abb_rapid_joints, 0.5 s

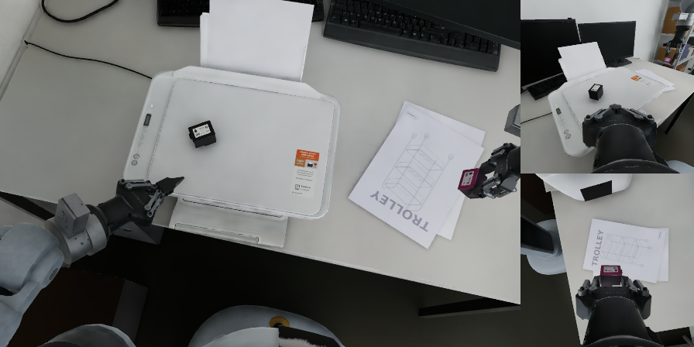R joints 64 60 -141 93 72 -10 -42, 456 -304 156, -1 16 -99, 98 -20 -5, 46. L joints 145 -46 -78 -136 -46 12 25, 319 259 214, 72 -50 -48, -58 -81 -1, 0. Camera 86 53 994, 33 8 -94, 22 -98 0
T_ROB_R: MoveAbsJ [64.2,59.6,-141.4,93.2,72.2,-9.7,-42.2], vmax, fine, tool0;
T_ROB_R: g_MoveTo 45.6;
T_ROB_L: MoveAbsJ [145.2,-46.4,-78.5,-135.9,-45.6,11.8,25.1], vmax, fine, tool0;
T_ROB_L: g_MoveTo 0.0;

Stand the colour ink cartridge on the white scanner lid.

T_ROB_R: MoveAbsJ [67.5,53.6,-137.4,95.0,74.2,-3.4,-46.8], vmax, fine, tool0;
T_ROB_R: g_MoveTo 30.8;
T_ROB_L: MoveAbsJ [146.5,-54.1,-68.0,-137.4,-38.5,2.1,19.5], vmax, fine, tool0;
